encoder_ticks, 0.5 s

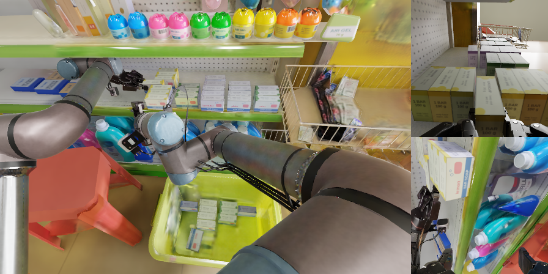R joints 127 -63 97 -181 -81 -78, 527 299 616, 56 63 -54, -57 -19 -80, 87. L joints 100 -34 39 -73 -156 -66, 801 356 588, 1 -92 -39, -100 -2 1, 34. Camera 74 -20 1093, 64 10 -76, 10 -99 -5
3492,1335,3151,-9,1124,1158,87,3191,1657,2492,1222,278,1301,34

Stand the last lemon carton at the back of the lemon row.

3481,1317,3179,-19,1133,1152,87,3181,1659,2490,1223,278,1302,0
